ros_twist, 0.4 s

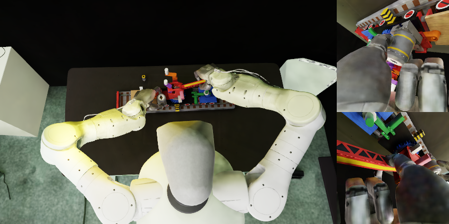R 516 -115 184, 3 17 -98, -100 -7 -4, 13, tips -28 -86 195, -26 -105 196, -15 -76 99, 4 -80 92, 22 -87 79. L 459 76 141, 7 -51 -86, 99 12 1, 41, tips -37 80 196, -36 132 197, -12 79 97, 5 80 91, 24 86 80. Camera 3 52 1301, 32 -1 -95, -7 -100 -1

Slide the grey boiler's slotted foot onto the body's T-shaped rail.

right_twist: {linear: {x: 0.000, y: 0.000, z: 0.000}, angular: {x: 0.00, y: 0.00, z: 0.00}}
right_gripper: {position: 0.004}
right_thumb: {thumb_x: 0.000, thumb_y: 0.000, thumb_z: 0.000}
right_index: {index_x: 0.000, index_y: 0.000, index_z: 0.000}
right_middle: {middle_x: 0.000, middle_y: 0.000, middle_z: 0.000}
right_ring: {ring_x: 0.000, ring_y: 0.000, ring_z: 0.000}
right_little: {little_x: 0.000, little_y: 0.000, little_z: 0.000}
left_twist: {linear: {x: 0.005, y: 0.000, z: 0.000}, angular: {x: 0.00, y: 0.00, z: 0.00}}
left_gripper: {position: 0.028}
left_thumb: {thumb_x: 0.000, thumb_y: 0.000, thumb_z: 0.000}
left_index: {index_x: 0.000, index_y: 0.000, index_z: 0.000}
left_middle: {middle_x: 0.000, middle_y: 0.000, middle_z: 0.000}
left_ring: {ring_x: 0.000, ring_y: 0.000, ring_z: 0.000}
left_little: {little_x: 0.000, little_y: 0.000, little_z: 0.000}
